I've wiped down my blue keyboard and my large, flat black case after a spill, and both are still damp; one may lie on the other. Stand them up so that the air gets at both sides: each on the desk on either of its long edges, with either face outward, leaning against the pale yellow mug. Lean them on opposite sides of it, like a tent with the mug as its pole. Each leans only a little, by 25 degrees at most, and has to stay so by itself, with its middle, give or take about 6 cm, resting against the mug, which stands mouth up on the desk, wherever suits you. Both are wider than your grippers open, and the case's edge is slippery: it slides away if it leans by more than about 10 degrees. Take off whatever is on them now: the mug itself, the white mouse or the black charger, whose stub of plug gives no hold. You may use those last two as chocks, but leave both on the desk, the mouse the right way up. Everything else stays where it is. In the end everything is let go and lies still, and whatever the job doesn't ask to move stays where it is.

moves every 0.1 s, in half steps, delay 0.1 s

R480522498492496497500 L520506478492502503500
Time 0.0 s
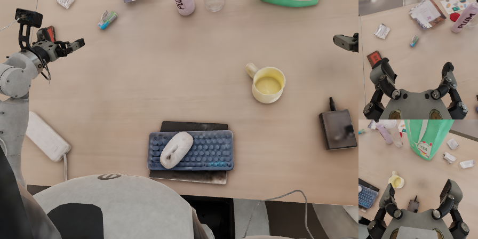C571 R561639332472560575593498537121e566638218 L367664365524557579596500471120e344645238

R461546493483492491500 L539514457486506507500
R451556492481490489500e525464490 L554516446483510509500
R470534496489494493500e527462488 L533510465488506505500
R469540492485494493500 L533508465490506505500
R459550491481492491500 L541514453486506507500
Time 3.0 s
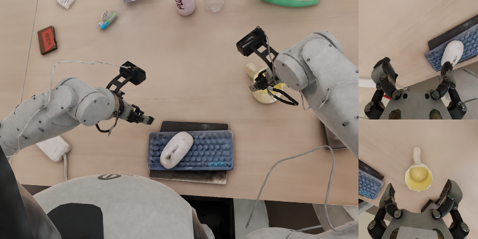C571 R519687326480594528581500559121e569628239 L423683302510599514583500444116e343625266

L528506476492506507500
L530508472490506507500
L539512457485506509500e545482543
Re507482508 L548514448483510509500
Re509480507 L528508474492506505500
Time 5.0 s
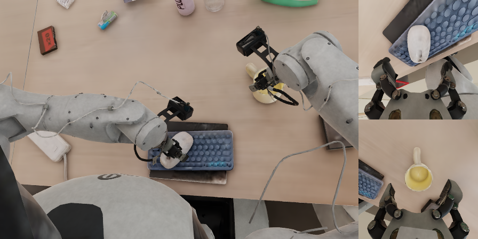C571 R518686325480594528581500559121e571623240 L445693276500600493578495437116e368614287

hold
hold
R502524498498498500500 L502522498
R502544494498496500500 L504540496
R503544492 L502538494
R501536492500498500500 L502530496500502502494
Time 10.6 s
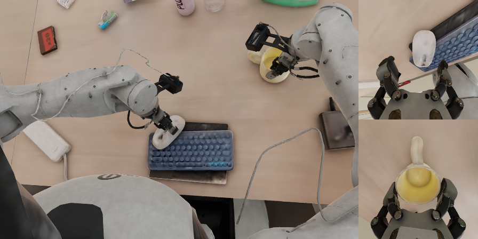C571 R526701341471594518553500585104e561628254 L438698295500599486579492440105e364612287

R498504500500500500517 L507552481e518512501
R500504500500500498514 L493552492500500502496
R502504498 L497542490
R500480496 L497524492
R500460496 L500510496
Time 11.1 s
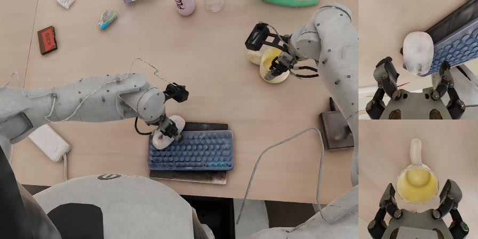C571 R526700341471594518553500585119e561628254 L439707291500598482579490439109e368615286

R502452502e516474501
R502472502e510480501
R504478500
R502480498 Le504490506
R502478500 Le504488506
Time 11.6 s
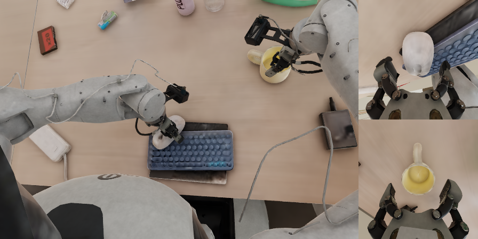C571 R526692341471594518552500585119e564624254 L439708290500598482579489439109e368616286

R500482500
R500484500
R502484500
R502486500
R502486500
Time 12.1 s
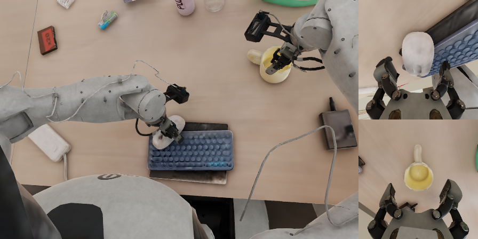C571 R526688341471594518552500585119e564622254 L439708290499598483579490439109e368615287

R500490500e506484502
R502494500e506486502
hold
hold
hold
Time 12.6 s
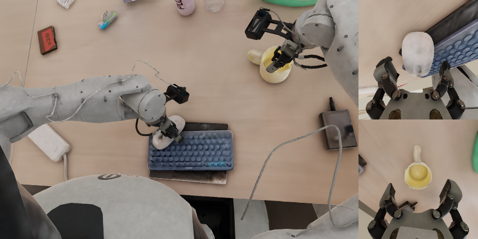C571 R526686341471594518553500585119e566620253 L439708290499598482579490439109e369614287

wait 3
R496504470510494501490 L500500500500500500460
R494508442520486500490 L500500500500500500460
R497512434518486497493 L500500500500500500460
R495512434518486497489 L500500500500500500464
R491510431522484498490 L500500500500500500473
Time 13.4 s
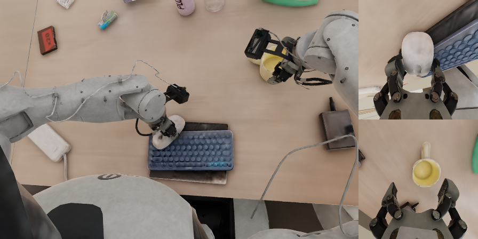C571 R525686332470591528546488588108e572617242 L439708290499598482579490439068e369614287

R497512432518486499493 L500500500500500500473
R495512430518486499488 L500500500500500500473
R492512426520484498489
R493514430516486497493
R495514430516486497489 L500486500
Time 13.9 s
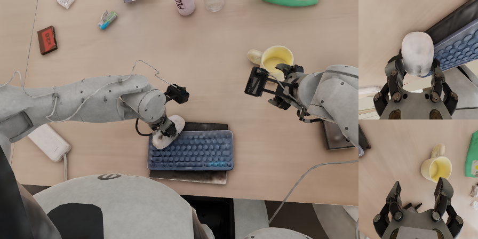C571 R523688317466584542534470589090e579606225 L439708290499598482579490439068e368614287

R492512426520482498490 L498470502
R495514430516486497493 L498468500
R493514428516486497489 L490476527504500500490
R490512425520484498489 L480482548508500499490
R495514428516486499493 L476486554510498499490
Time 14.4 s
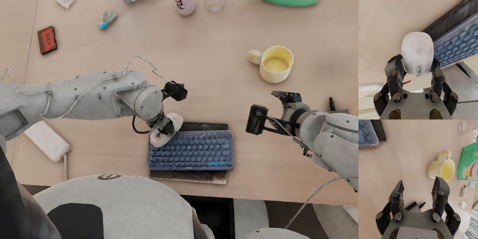C571 R521689302462576553522452585074e581593216 L438703293499599484578490438068e367611288

R490514427514488499490 L474492554510498501490
R488512427518486499491 L474496560510500501490e490480503
R488514419516486499494 L471498564510498499490
R486514419514490499494e499478510 L469500563510498499490
R482514419512490499495e499488514 L469500561510498501490
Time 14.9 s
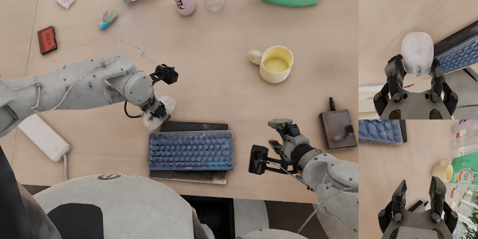C571 R519690287456567561513438577061e580585213 L433701306500600491578495438068e364607288

R480516415510490499500 L471498562510500501490
R490512445504494500500 L481498542508500499490
R486512445504496500500 L486510527
R481506439510496499500 L490522521504500500490
R476514422508496499500 L486528523
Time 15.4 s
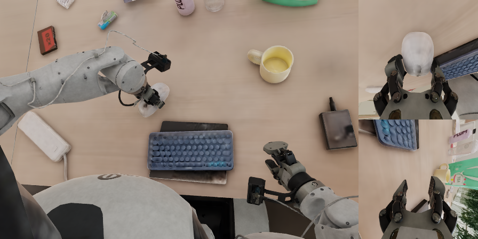C571 R515692270453559565507428570057e580585215 L427702318500600499579499438068e363606288

R484510449 L493518511
R484510447504498500500 L496520504
R483506439510496499500 L500528500
R476514422506496500500 L498534498
R486512451 L500522498
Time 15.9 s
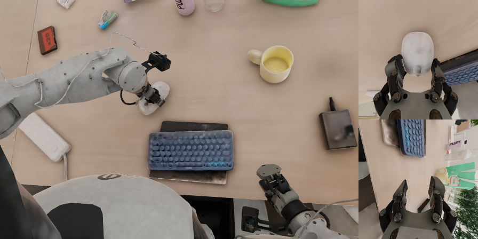C571 R510693255451553569504423563057e580591216 L426708321500600500579500438068e364609287

R484510449504498500500 L500514498
R483508439510496499500 L500512498
R478514421508494499500 L498514498
R482522425508494499500 L500512498
R482528425508494501500 L500510500
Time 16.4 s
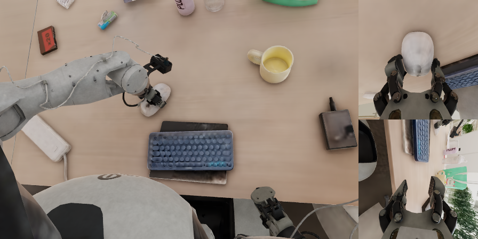C571 R506695241449548571502418557057e580601214 L425712320500600499579500438068e365611287

R485528437506496500500 L500506500
R487530437506496500505 L500506498500500500540
R487532435508494499505 L498504498500500500540
R489530441506494500500 L498504498500500502538
R496516468 L500502500500500502519
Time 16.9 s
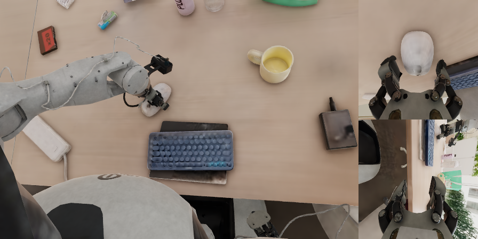C571 R502702226446543573500414550061e577614211 L426713321500600500579500438100e365611287

R499506490 L500502498500500500506
L498470498
L498440498
L502450506
L503452492500494494500
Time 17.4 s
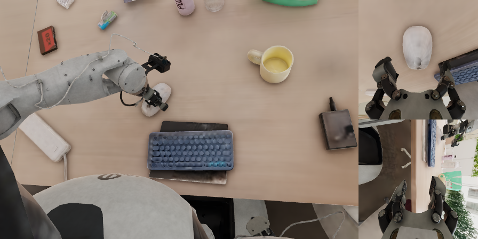C571 R502703223446542573499413550061e576617209 L425707320500600500579500438112e363608287

L500444472495488488500
L501456482497492490500e463496485
Re501494488 L502476472495488486494e458512475
Re501492488 L502486450488480479494
R504502498 L497484440486478475491
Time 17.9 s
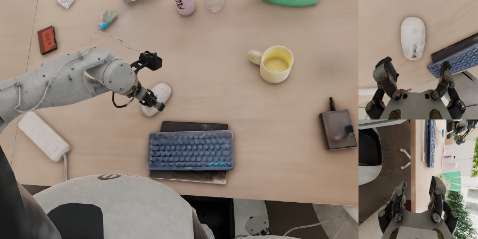C571 R502703223446542573500413550061e576617208 L425698314510599496584490447109e354607283

L498482442488478475494
L499484440488478475493
L499484438488476475495
L497484440488476475493
L497484438488478475495
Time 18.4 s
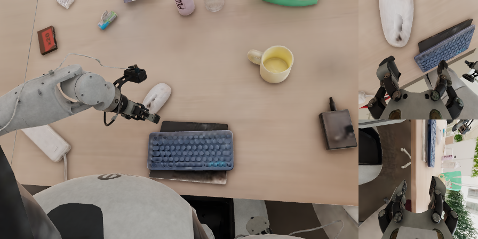C571 R502703223446542573499413550061e576616208 L425694300533594490588465467098e338610270

L497494438491482481494
L496502442493486486500
L498506450493490488500
Re501494488 L500504468495494492500e486510471
Re501492488 L498506476
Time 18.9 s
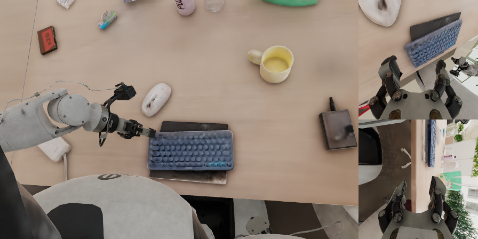C571 R502703223446542573499413550061e576616207 L424693287548587489585451481092e329611258

L498508480
L498510480
L499508484
L499508484
L499508486
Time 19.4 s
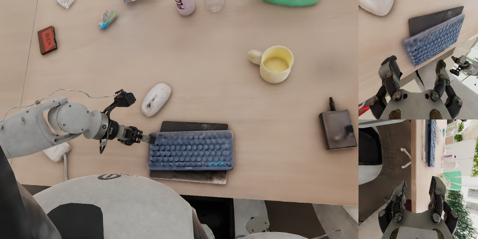C571 R502703223446542573499413550061e576615206 L424695282549587489585450482092e327612255

L499508486
L499508486
L499504490
L500502494
Re499494492
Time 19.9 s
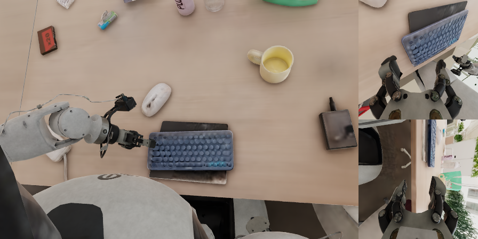C571 R502703223446542573499413550061e576615206 L424696280549587489585450482092e327612254

Re499494492
hold
hold
hold
hold
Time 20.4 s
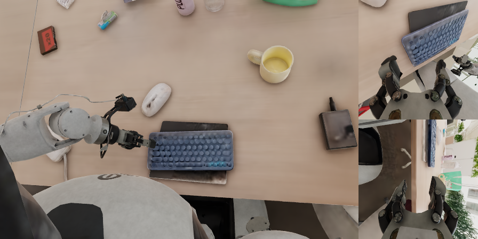C571 R502703223446542573499413550061e576615205 L424696279549587489585450482092e327612254

hold
hold
L508522503500490500500
L514544505500478500500
L520554498498474500500
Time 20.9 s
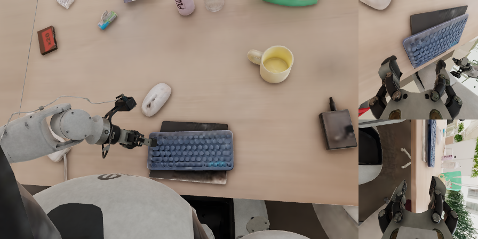C571 R502703223446542573499413550061e576615205 L425699281549587493586450486092e327614254

L520554498498474500500
L526534496498484498500
L530516494498492498500
L534504495
L534500495
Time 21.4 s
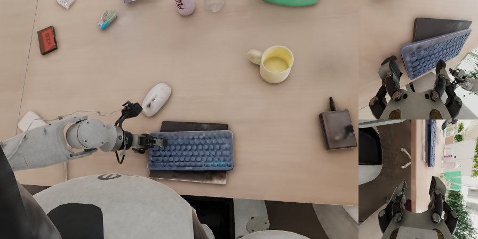C571 R502703223446542573499413550061e576615205 L430708280550587500587450500092e331621254

L534498495
Re499494488 L534498497
Re499494488 L536496495
L534496495
L534496495
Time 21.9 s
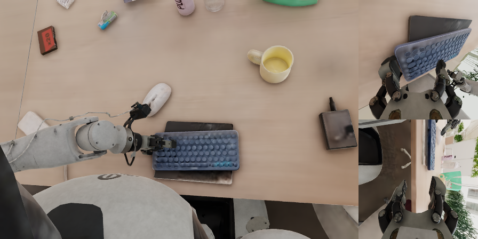C571 R502703223446542573499413550061e576614204 L438708279549587500587451500092e335626256

L536498495
L536498495
L534496495
L534496495
L536496495
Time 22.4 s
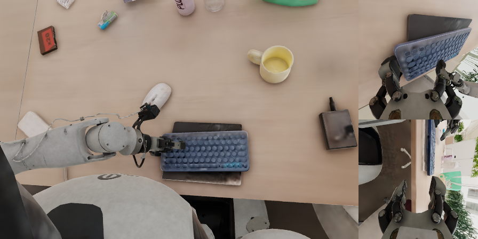C571 R502703223446542573499413550061e576614203 L445708277549587500587451500092e340630258

L536496495
Re499494488 L536496495
Re499492488 L534498495
L534498493
L534498493e526506520
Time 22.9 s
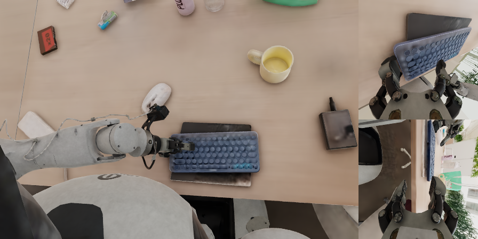C571 R502703223446542573499413550061e576613202 L452708276549587500587451500092e346634261

L536496495e528504522
L534496497
L534496495
L534498493
L534498493
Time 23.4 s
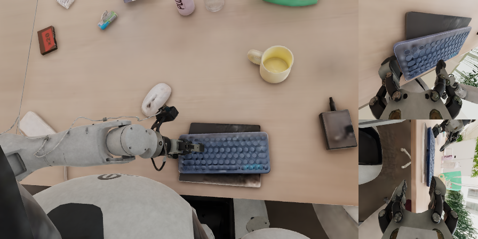C571 R502703223446542573499413550061e576613202 L459708275549587500587451500092e351636263

L534498495e529504518
Re499494488 L534496495e530500522
Re499492486 L534496495
L534496495
L534498495
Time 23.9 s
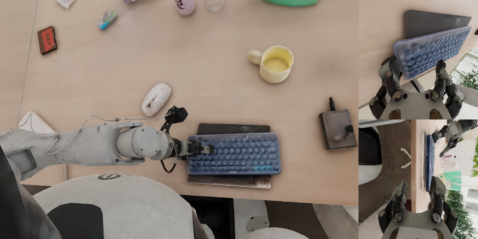C571 R502703223446542573499413550061e576612200 L467707274550587500587450500092e358638267

L534498493
L534496493e532498520
L534496493e532494524
L534498497
L534498497
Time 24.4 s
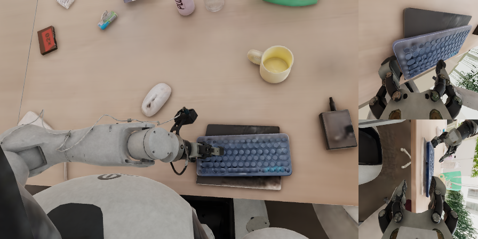C571 R502703223446542573499413550061e576612200 L475707272550587500587450500092e365639270

Re499494488 L534496495
Re497492486 L534496493e534494520
L510482497e510480523
L484468505
L485448511504510500494
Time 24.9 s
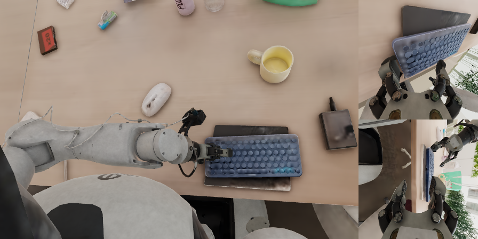C571 R502703223446542573499413550061e576612198 L479705271550587499587450500092e370637273

L499430512506516498494
L507446512506512496500e501446542
L513474513508520495490e514436549
L517490517512532497491
Re497492484 L524492522514536497486
